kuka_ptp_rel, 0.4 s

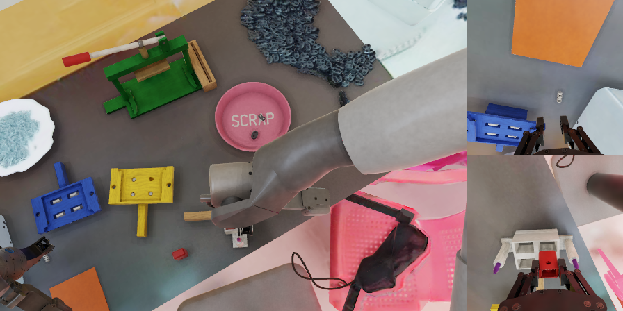R joints 118 21 -130 -114 -67 -52 6, 303 -77 91, 1 0 -100, -96 27 -1, 25. L joints -111 76 131 -120 29 -14 -62, 369 328 67, 25 9 -96, -40 92 -2, 23. Camera 168 -52 855, 32 -5 -95, -32 -95 -6

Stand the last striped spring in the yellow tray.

R: PTP_REL {A1 0.07, A2 -0.09, A3 -0.05, A4 0.06, A5 0.03, A6 0.06, A7 -0.08}
R: GRIP(0.0)
L: PTP_REL {A1 1.22, A2 3.33, A3 0.76, A4 -1.87, A5 7.69, A6 -1.70, A7 1.94}
L: GRIP(23.8)
